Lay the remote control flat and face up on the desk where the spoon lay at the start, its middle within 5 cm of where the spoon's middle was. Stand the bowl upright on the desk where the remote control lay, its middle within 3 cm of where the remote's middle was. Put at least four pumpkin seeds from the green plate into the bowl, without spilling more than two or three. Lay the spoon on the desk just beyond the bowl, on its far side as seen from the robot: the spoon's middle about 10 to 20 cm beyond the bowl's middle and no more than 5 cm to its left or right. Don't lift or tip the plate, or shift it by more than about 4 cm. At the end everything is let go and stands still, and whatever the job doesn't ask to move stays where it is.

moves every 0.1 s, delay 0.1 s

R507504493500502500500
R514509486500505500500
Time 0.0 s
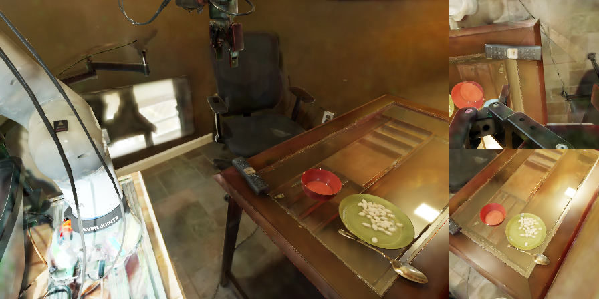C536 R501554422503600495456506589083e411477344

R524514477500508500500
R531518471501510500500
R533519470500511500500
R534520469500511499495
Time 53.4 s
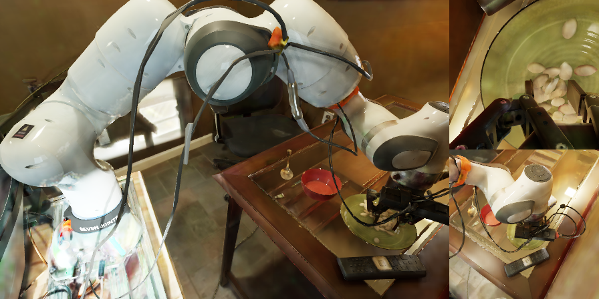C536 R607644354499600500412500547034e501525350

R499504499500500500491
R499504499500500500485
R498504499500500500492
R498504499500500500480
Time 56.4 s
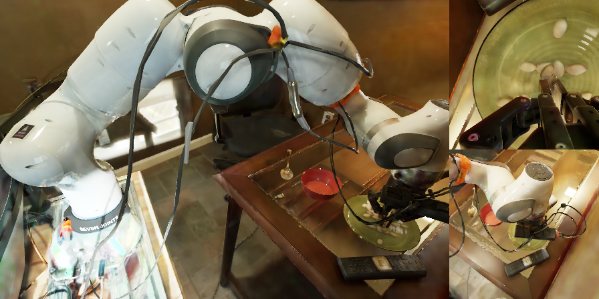C536 R607643354499600500412499547007e500525350

hold
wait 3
R500491500500500499493
R500480500
R496464503
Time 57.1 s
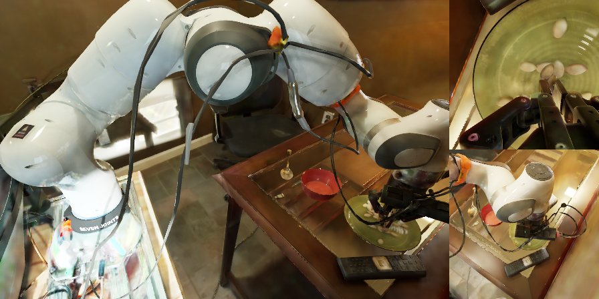C536 R607643354499600500412499547007e500524350

R492449507500501499493
R480448516500503499500
R468452524500504500500
R460462527499506501500
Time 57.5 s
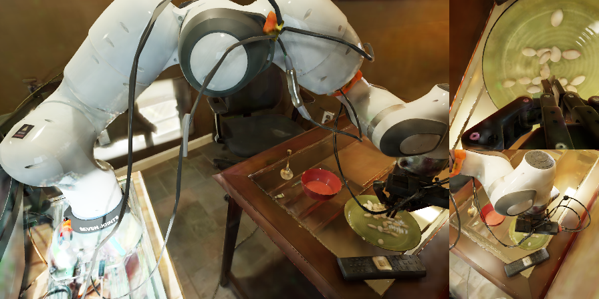C536 R608634357501600501412500547003e498520351

R453474530499506501496
R450482532499507501496
R450487532499508500496
R460489523499507499496
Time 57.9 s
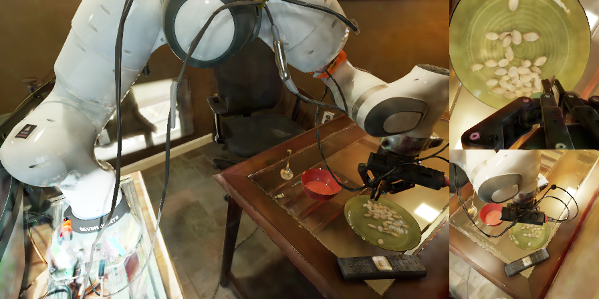C536 R599629367499600501414498551003e493512354

R460489522499507498496
R460488523499507497496
R457488527499507497496
R463487521499506497496
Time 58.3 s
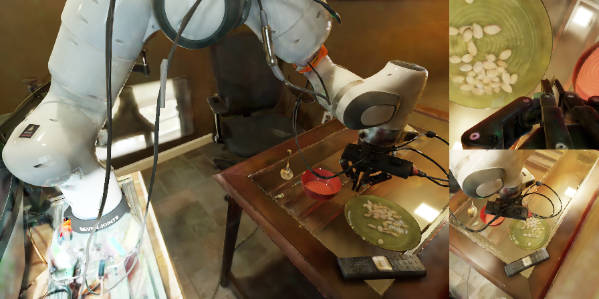C536 R591629376498600501417498555003e489507357

R462490522499506498496
R461493522499507498496
R460496524499507497496
R465509520499506497496
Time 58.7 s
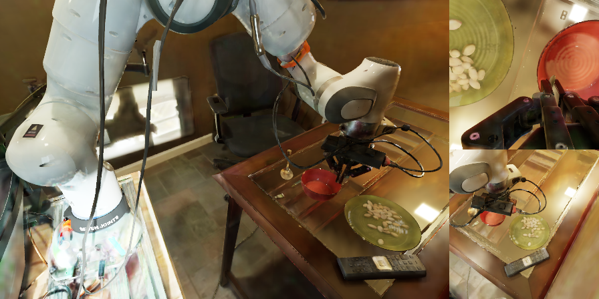C536 R583630385498600501419498559003e486503360

R471520513499505497496
R479516504499504497496
R487517497498503497496
R493517495498502497496
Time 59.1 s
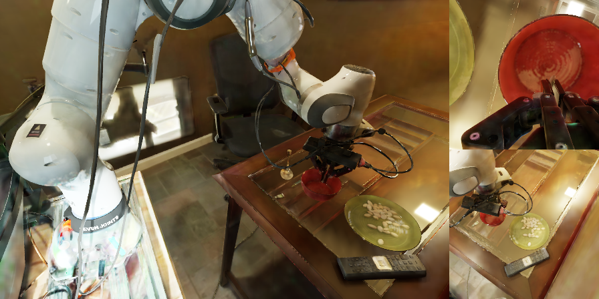C536 R576636391498600502421497562003e485503362

R496511495498502497496
R497505495498502497496
R498499495498502497524
R499495495498501497524
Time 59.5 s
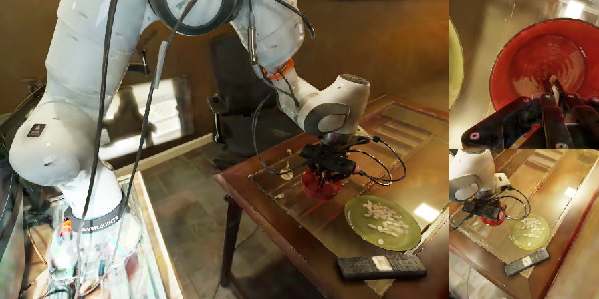C536 R575641391498600502422497562004e486504362

R499493495498501497523
R499493495498501497515
R498494495498501497506
R496494496
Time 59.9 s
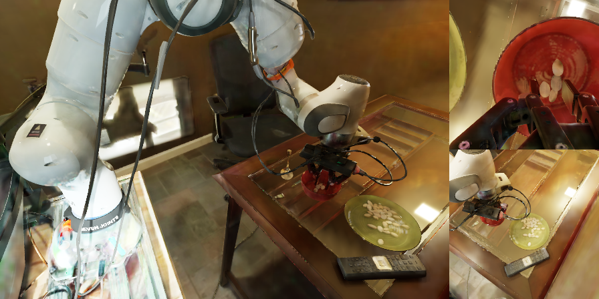C536 R576641390499600501422498563028e486504363

R494495497
R495495498
R497496499
R499498499
